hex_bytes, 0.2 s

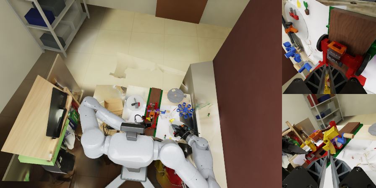R 265 1209 387, -62 35 70, 78 38 50, 5. L 92 1265 420, 62 68 41, -76 64 10, 4. Camera 1355, 2 88 48, 100 -2 0

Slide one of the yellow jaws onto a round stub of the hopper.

7F77C683C76486A8A8FFF803802800800800800FFF
